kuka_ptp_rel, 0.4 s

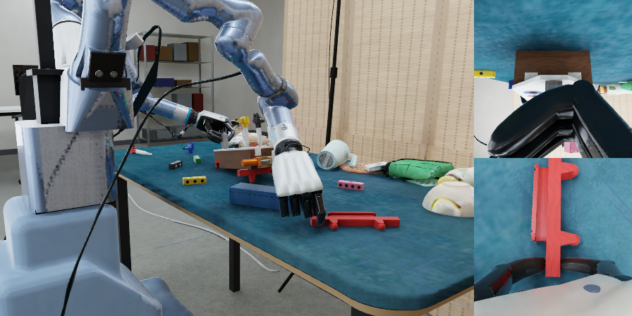R joints 60 -108 37 -35 55 101 -18, 298 -428 9, 45 -23 -86, -54 -84 -6, 14, tips -5 98 111, -22 109 141, -25 79 89, -39 79 74, -58 82 68. L joints -43 -89 -4 -57 88 47 -54, 461 182 79, -9 -90 -42, 100 -10 0, 18, tips 2 98 117, 24 114 143, 24 77 86, 39 75 74, 56 75 66. Camera -234 -966 266, 54 82 -18, 84 -55 0

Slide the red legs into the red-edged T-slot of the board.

R: PTP_REL {A1 -0.53, A2 1.74, A3 0.14, A4 -3.48, A5 0.34, A6 1.51, A7 1.12}
R: GRIP(0.0)
L: GRIP(0.0)
